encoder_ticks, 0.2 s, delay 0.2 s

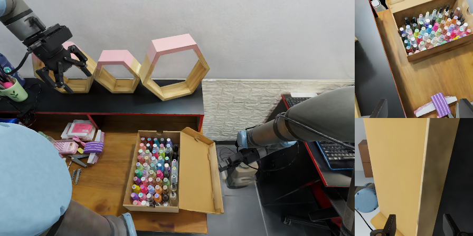R joints -89 -133 -115 -97 156 -76, 356 -190 24, -39 91 -12, 5 -11 -99, 62. L joints -62 -95 -78 -112 75 139, 497 337 399, -13 -35 -93, -94 34 0, 87. Camera 71 -2 791, 59 2 -80, 2 -100 -1
1035,534,739,947,3818,1179,62,1340,965,1162,774,2905,3629,87

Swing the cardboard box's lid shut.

1046,526,730,970,3828,1187,61,1342,961,1173,769,2910,3632,87
